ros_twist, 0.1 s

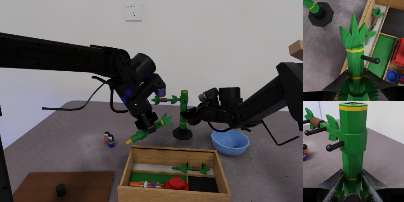R 519 -35 145, 53 81 -26, 84 -55 -1, 24. L 336 66 176, 37 -32 -87, -87 -45 -20, 20. Camera -195 -17 478, 92 14 -38, 15 -99 0

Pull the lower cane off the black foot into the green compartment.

right_twist: {linear: {x: 0.000, y: 0.000, z: 0.000}, angular: {x: 0.00, y: 0.00, z: 0.00}}
right_gripper: {position: 0.014}
left_twist: {linear: {x: -0.056, y: -0.070, z: -0.170}, angular: {x: 0.85, y: 0.62, z: -0.64}}
left_gripper: {position: 0.007}
